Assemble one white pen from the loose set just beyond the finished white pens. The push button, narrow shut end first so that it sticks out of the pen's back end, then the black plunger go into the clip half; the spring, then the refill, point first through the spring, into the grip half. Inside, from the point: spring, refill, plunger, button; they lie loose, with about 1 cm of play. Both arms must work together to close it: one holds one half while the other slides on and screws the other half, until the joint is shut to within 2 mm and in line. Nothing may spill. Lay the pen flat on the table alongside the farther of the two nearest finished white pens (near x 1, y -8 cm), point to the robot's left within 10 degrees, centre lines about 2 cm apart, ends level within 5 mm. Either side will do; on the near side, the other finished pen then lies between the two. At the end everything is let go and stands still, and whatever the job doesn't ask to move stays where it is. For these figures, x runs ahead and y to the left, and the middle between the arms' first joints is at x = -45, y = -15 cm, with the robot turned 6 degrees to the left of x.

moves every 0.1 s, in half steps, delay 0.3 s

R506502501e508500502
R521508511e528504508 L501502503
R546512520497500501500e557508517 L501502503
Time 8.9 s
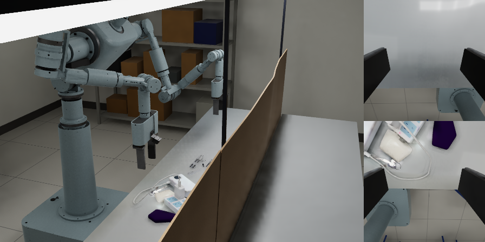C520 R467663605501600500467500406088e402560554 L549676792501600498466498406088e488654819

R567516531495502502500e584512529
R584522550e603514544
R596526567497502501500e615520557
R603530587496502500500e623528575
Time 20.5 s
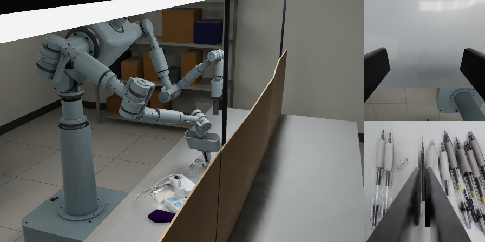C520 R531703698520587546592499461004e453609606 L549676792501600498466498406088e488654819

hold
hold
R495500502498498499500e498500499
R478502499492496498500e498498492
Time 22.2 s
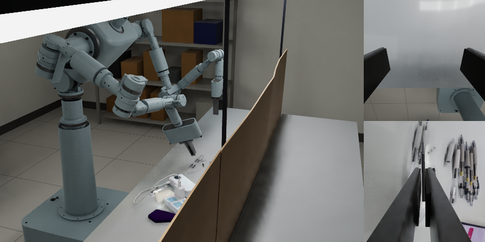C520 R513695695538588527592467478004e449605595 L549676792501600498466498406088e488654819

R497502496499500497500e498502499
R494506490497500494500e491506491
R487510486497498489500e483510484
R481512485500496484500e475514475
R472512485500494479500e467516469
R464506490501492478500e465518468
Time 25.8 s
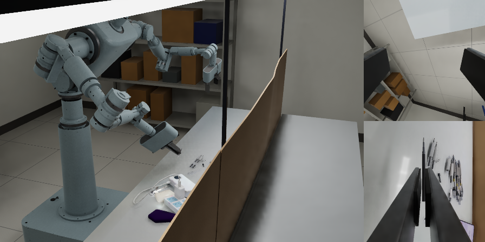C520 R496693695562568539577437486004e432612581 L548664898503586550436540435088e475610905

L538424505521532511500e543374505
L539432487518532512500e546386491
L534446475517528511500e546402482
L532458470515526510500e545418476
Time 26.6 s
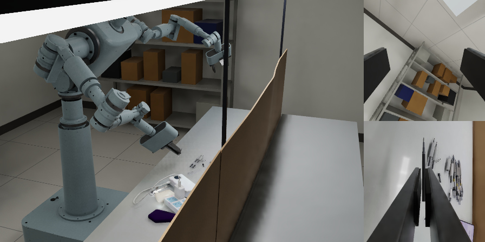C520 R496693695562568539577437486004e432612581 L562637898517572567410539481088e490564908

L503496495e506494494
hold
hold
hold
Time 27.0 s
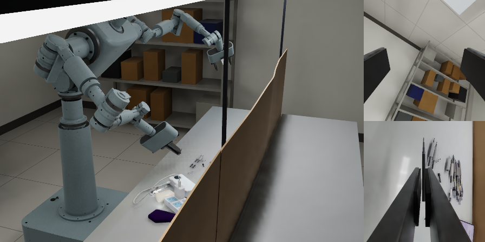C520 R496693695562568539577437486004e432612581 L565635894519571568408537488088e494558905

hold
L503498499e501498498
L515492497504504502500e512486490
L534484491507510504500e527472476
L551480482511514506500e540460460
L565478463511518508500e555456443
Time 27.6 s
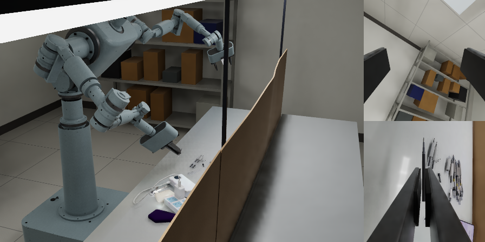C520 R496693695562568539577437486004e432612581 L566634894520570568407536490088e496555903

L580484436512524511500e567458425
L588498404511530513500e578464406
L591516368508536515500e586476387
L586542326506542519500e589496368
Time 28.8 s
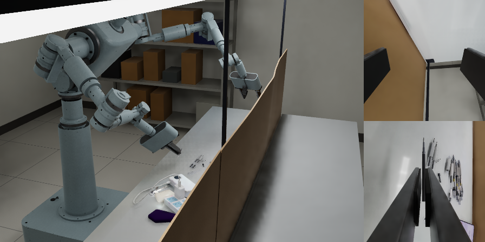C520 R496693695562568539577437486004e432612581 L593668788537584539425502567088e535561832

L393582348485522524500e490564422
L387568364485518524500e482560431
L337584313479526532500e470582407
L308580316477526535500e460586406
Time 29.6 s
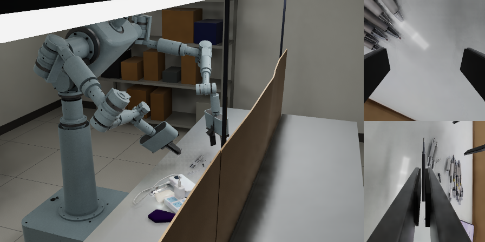C520 R496693695562568539577437486004e432612581 L538703716507600504453499589088e529591795

hold
hold
hold
hold
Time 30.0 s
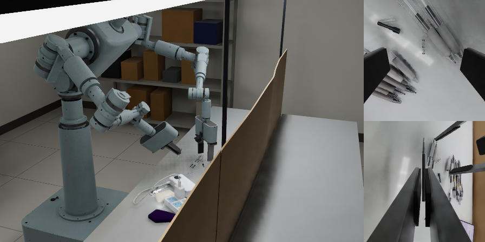C520 R496693695562568539577437486004e432612581 L528705709501600501457500590088e526596790

L506504501500498500495
L512510502500498500495
L506506501500500500495
L500502500500500500495
L500500500500500500495
L500500500500500500495
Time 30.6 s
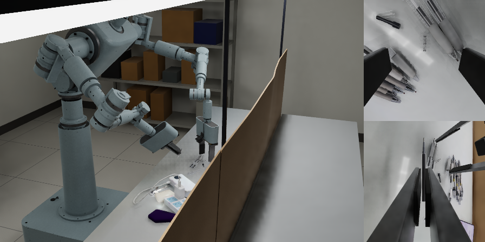C520 R496693695562568539577437486004e432612581 L529706709501600501456500590082e525596790

L502500501500500500495
L500500500500500500495
L500500500500500500495
L500500500500500500495
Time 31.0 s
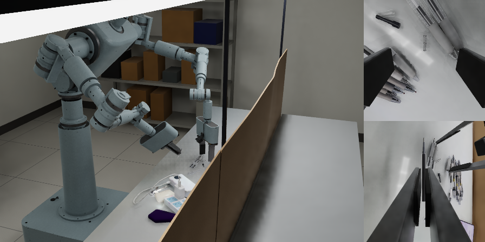C520 R496693695562568539577437486004e432612581 L529706709501600501456500590075e525596790

L500500500500500500495
L500500500500500500495
L500500500500500500495
L500500500500500500495
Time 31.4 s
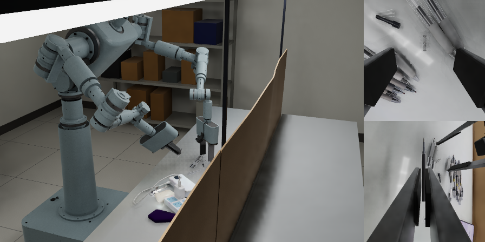C520 R496693695562568539577437486004e432612581 L529706709501600501456500590068e525596790

L500500500500500500495
L500500500500500500495
L500500500500500500495
L500500500500500500495
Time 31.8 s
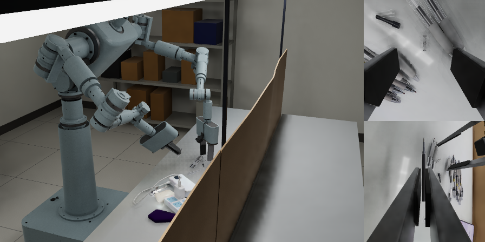C520 R496693695562568539577437486004e432612581 L529706709501600501456500590062e525596790

L500500500500500500495
L500500500500500500495
L500500500500500500495
L500500500500500500495
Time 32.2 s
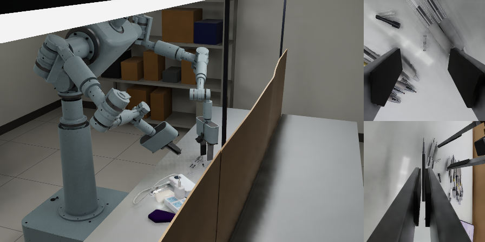C520 R496693695562568539577437486004e432612581 L529706709501600501456500590055e525596790

L500500500500500500495
L500500500500500500495
L500500500500500500495
L500500500500500500495
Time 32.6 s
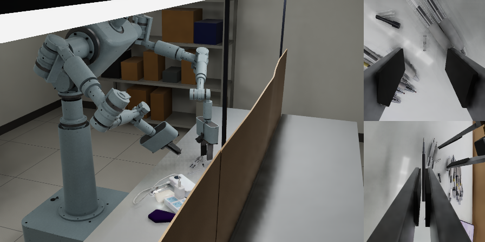C520 R496693695562568539577437486004e432612581 L529706709501600501456500590048e525596790

L500500500500500500495
L500500500500500500495
L500500500500500500495
L500500500500500500495
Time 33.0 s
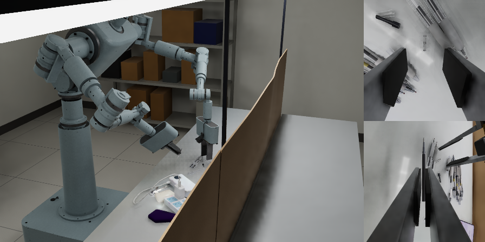C520 R496693695562568539577437486004e432612581 L529706709501600501456500590041e525596790

L500500500500500500495
L500500500500500500495
L500500500500500500495
L500500500500500500495
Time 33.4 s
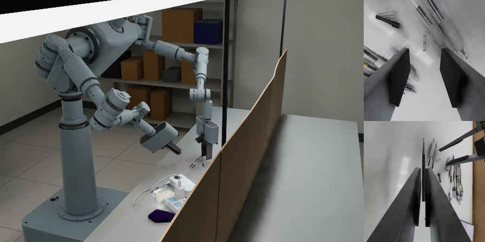C520 R496693695562568539577437486004e432612581 L529706709501600501456500590035e525596790

L500500500500500500495
L500500500500500500495
L500500500500500500495
L500500500500500500495
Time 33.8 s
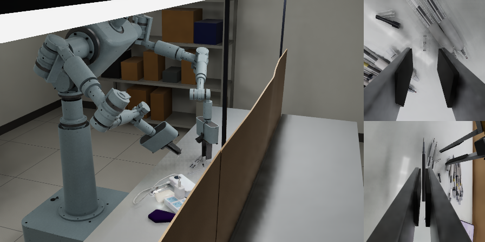C520 R496693695562568539577437486004e432612581 L529706709501600501456500590028e525596790

L500500500500500500495
L500500500500500500495
L500500500500500500495
L500500500500500500495
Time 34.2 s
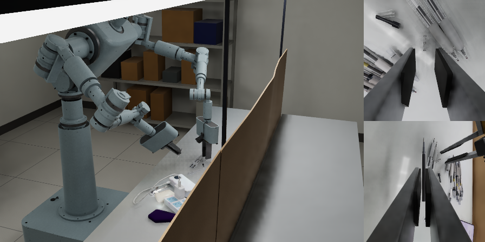C520 R496693695562568539577437486004e432612581 L529706709501600501456500590021e525596790

L500500500500500500495
L500500500500500500495
L502510501
L502518501
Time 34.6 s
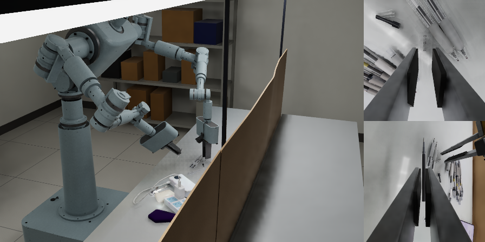C520 R496693695562568539577437486004e432612581 L529706709501600501456500590014e525597790

L502512501
L500508500
L500510500
L499510502
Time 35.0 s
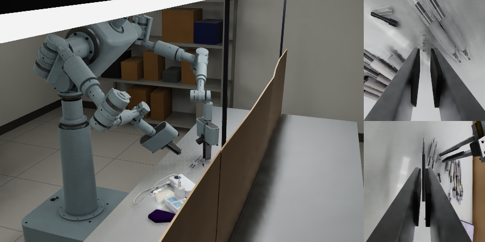C520 R496693695562568539577437486004e432612581 L530708709501600501456500590012e525598790

L499508502
L500506500
hold
hold
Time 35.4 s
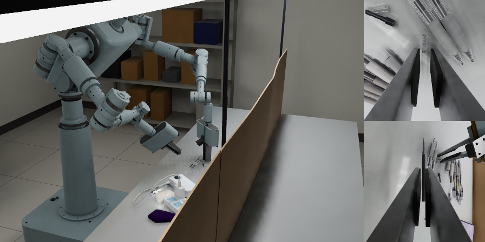C520 R496693695562568539577437486004e432612581 L530710709501600501456500590012e525599790

hold
L500500500500500500495
L500500500500500500495
L500502500500500500495
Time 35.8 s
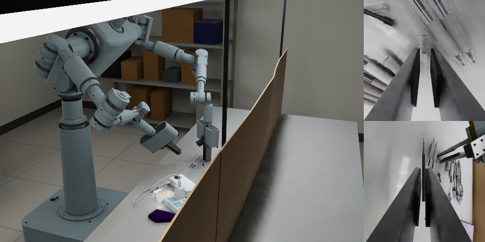C520 R496693695562568539577437486004e432612581 L530710709501600501455500590012e524599790

L500500500500500500495
hold
hold
hold
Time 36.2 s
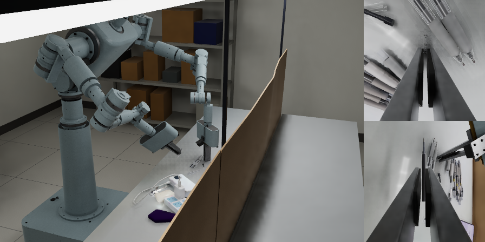C520 R496693695562568539577437486004e432612581 L530710709501600501456500590003e525599790

L500488500500500500508
L502476501
L504482502
L502484501
L500480500
L501476498
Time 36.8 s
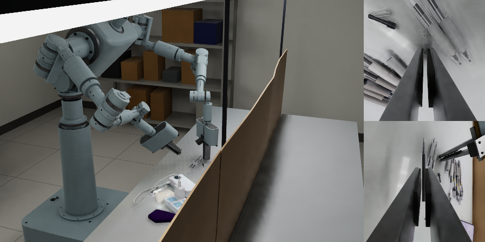C520 R496693695562568539577437486004e432612581 L530708709501600501457500590004e525597790

L501476498
L500486500
L502496501
hold
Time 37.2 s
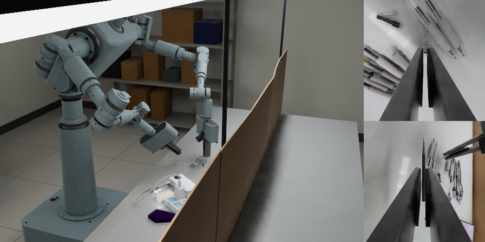C520 R496693695562568539577437486004e432612581 L529703709501600501456500590004e526595790

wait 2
L495500504503492504500e498502499
L481502519509470514500e496510495
L460502533517446527500e492518494
L437496537525430538500e488524489
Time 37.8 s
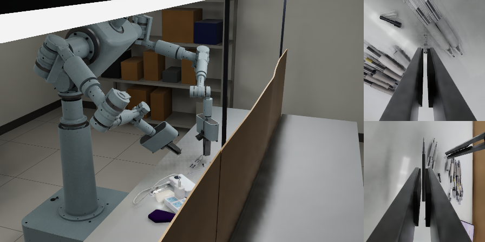C520 R496693695562568539577437486004e432612581 L530703710500600502454498589004e526595791

L418484531531426544500e484528487
L410472520532430547500e484528487
L414462508530438546500e485526490
L433462503525454538500e489520492
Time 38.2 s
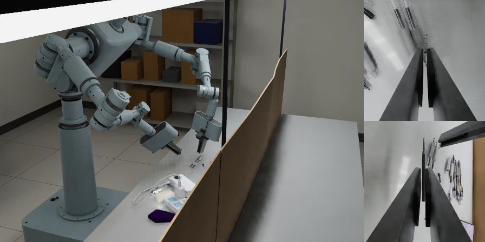C520 R496693695562568539577437486004e432612581 L517701718469594513421467552004e524599789

L461474497515474524500e493512496
L486490497505490507500e498506499
hold
hold
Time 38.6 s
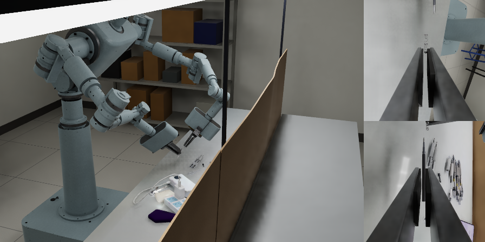C520 R496693695562568539577437486004e432612581 L503694720442581513421441517004e522603787

hold
hold
L498502499500502500500
L499502497
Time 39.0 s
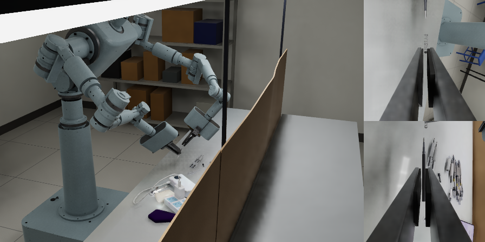C520 R496693695562568539577437486004e432612581 L502693719440579513422439514004e521604787

L500502496503502499500
L500502496503504499500
L500502496502504501500
L498502495
L497502496503502499500
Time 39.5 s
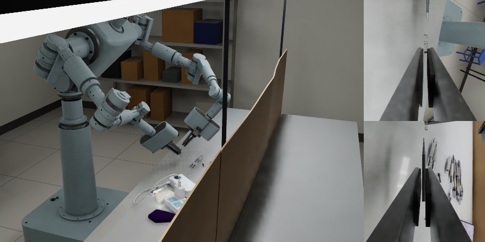C520 R496693695562568539577437486004e432612581 L502694718441579514422439514004e520604785

L499502497503504499500
L498502495503504499500
L497500496
hold
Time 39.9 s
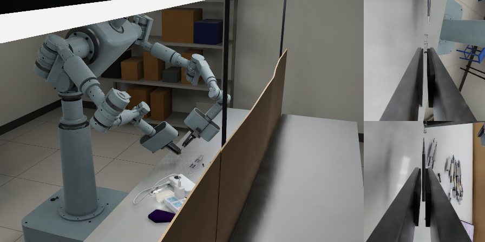C520 R496693695562568539577437486004e432612581 L502694718441579517422439515004e519604781

hold
hold
hold
L499500497
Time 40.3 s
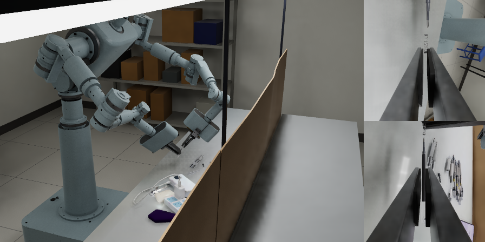C520 R496693695562568539577437486004e432612581 L501694717441579518422439515004e518604780

L499500497497498501500
L497500496495496502500
L497500496
L497500496
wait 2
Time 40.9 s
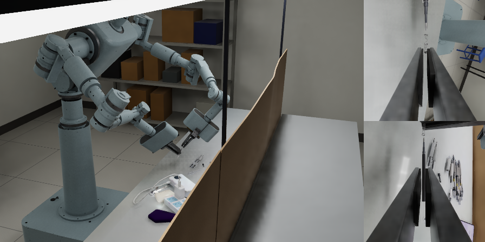C520 R496693695562568539577437486004e432612581 L501694717441579516423439516004e518604781

hold
hold
hold
L499500497
L498500495
L500498496
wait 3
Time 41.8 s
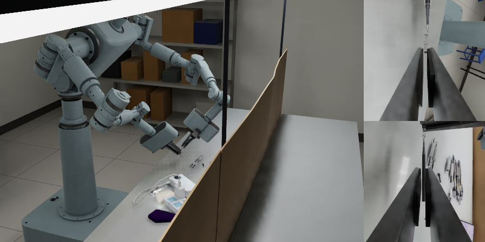C520 R496693695562568539577437486004e432612581 L501694716441579515422439515004e518604781

hold
L497500501
L496498500
hold
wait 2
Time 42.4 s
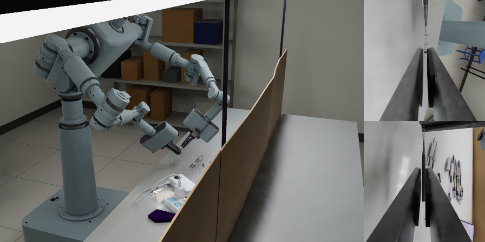C520 R496693695562568539577437486004e432612581 L500694716441579516423439515004e518604780

hold
hold
hold
L503502499
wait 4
